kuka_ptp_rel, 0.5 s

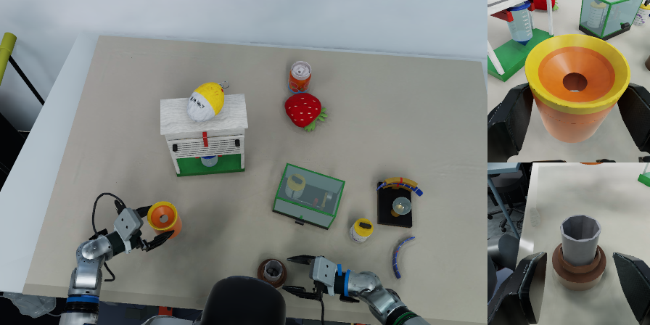R joints -14 -80 46 -20 48 -18 43, 168 -85 73, 15 93 -34, 99 -16 0, 62. L joints 22 62 30 -9 -48 10 -54, 260 217 114, 60 -73 -33, -77 -64 3, 68. Camera -34 12 1058, 44 3 -90, 7 -100 1

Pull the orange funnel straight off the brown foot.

R: PTP_REL {A1 0.04, A2 -0.01, A3 0.07, A4 0.12, A5 -0.03, A6 -0.18, A7 0.03}
R: GRIP(61.5)
L: PTP_REL {A1 -1.93, A2 -7.95, A3 -1.83, A4 17.45, A5 6.71, A6 -13.06, A7 -5.37}
L: GRIP(57.0)
